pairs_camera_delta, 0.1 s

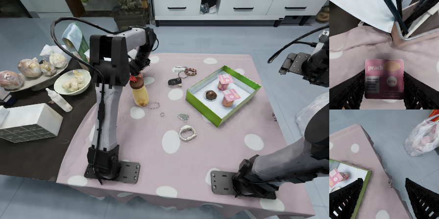R 481 -122 499, 35 9 93, 82 45 -35, 91. L -156 -212 765, -40 32 86, 51 -71 49, 65. Camera 551, -5 -57 -82

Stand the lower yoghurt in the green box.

L: position x=+0 y=-8 z=-10 rotation rx=+0.5 ry=+0.0 rz=+0.0 grip=-8
